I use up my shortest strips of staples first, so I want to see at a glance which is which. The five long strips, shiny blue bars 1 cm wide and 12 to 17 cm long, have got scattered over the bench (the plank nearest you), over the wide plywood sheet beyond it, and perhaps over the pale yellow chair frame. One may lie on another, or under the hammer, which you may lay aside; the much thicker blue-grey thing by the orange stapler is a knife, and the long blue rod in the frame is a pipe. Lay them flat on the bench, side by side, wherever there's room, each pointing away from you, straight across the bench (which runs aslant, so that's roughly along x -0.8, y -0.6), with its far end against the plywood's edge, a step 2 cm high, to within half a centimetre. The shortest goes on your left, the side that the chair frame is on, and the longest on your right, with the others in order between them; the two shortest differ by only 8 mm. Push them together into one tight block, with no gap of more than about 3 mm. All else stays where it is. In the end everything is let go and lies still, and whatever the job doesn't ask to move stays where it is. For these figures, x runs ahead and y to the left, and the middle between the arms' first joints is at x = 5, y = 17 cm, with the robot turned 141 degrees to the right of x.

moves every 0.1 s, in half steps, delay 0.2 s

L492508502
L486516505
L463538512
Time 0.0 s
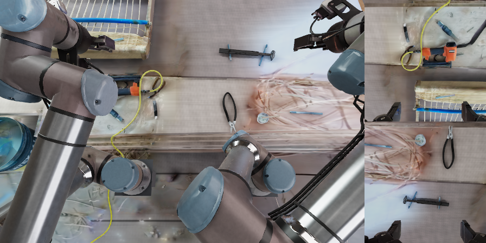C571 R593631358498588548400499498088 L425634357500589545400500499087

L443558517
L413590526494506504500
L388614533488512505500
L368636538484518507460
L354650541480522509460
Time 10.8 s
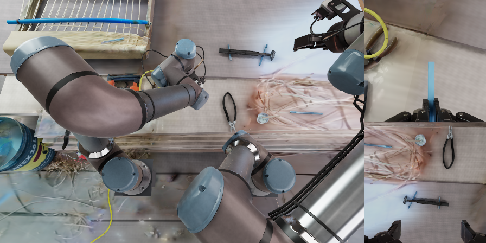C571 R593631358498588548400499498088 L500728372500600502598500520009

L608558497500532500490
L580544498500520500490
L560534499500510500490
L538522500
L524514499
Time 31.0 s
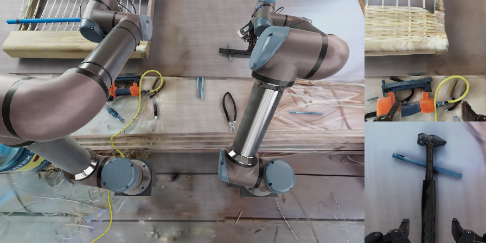C571 R589733441505600500488500401066 L428694404500600502600500496087

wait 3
R502508498
R506518498
R510542498
R516564497
R516572497
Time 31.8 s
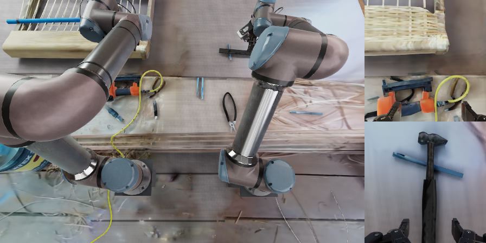C571 R589734441505600500489500401066 L427694403500600502600500496087

R514574497
R510560496
R508548496
R506530498500502500482
R504518498500502500482
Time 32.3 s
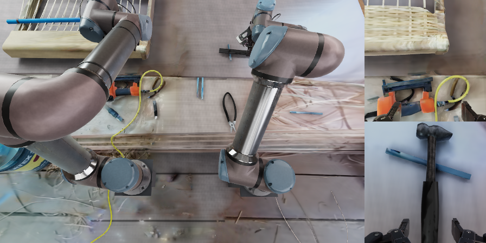C571 R591744441505600500489500401066 L427694403500600502600500496087

R504510498500502500467
R502504498500502500467
R502500498500500500463
R502498498500500500470
R502496498500500500480
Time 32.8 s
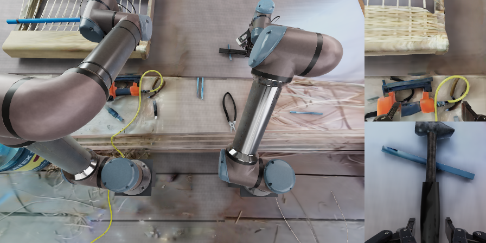C571 R591747441505600500488500401043 L427694404500600502600500496087

R502496500500500500484
R502496498500500500487
R502496498500500500487
R502496498500500500487
hold
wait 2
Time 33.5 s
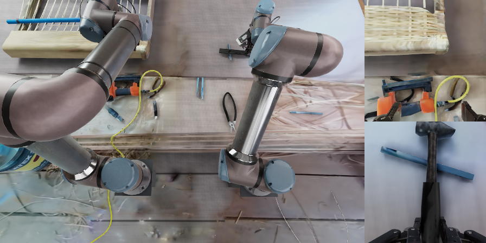C571 R591747441504600500488500401031 L427694404500600502600500496087

hold
hold
hold
hold
R500492502
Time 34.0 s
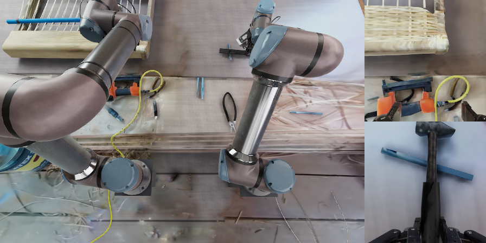C571 R591746441505600500488500401031 L427694404500600502600500496087

R500486502
R502464508
R503444514
R514438547
R524436577
R533452604
R540472622
